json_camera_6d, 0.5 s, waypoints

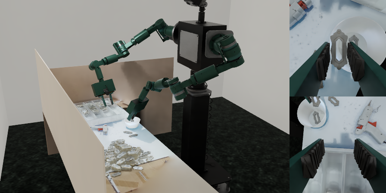R -255 51 2095, 31 95 0, -86 27 -44, 45. L -96 147 2029, -41 75 53, 59 -22 77, 27. Camera 916, 0 -94 -34
{"right": {"position": [-0.255, 0.051, 2.095], "rotation": [0.417, -0.138, -0.898, -0.855, 0.274, -0.439], "gripper": 0.045}, "left": {"position": [-0.096, 0.147, 2.029], "rotation": [-0.695, -0.628, 0.351, 0.593, -0.224, 0.773], "gripper": 0.027}}

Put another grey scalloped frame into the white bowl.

{"right": {"position": [-0.254, 0.053, 2.095], "rotation": [0.418, -0.136, -0.898, -0.856, 0.272, -0.439], "gripper": 0.046}, "left": {"position": [-0.085, 0.124, 2.060], "rotation": [-0.717, -0.646, 0.261, 0.542, -0.281, 0.792], "gripper": 0.021}}
